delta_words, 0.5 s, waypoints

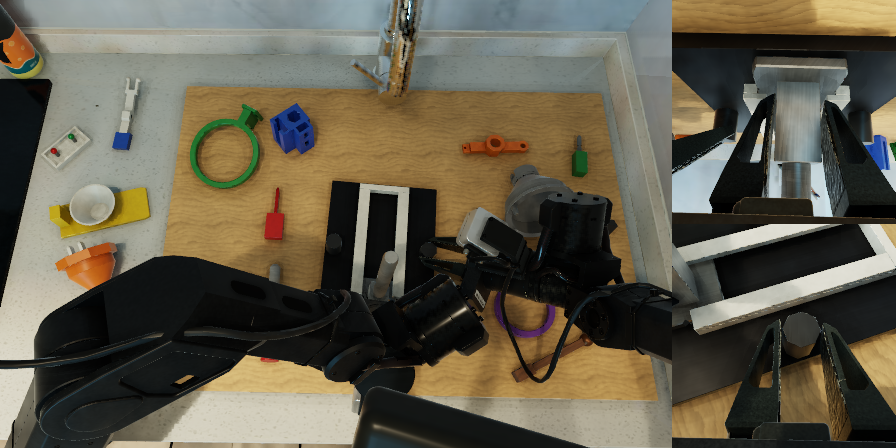R 129 659 210, -77 51 38, 44 0 90, 22. L 52 653 148, 5 85 53, -99 -1 11, 24. Camera 706, 0 93 36, 100 0 0

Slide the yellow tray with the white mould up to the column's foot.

R right 0 tipaway 0 close 14 L right 2 away 14 tipaway 0 close 15
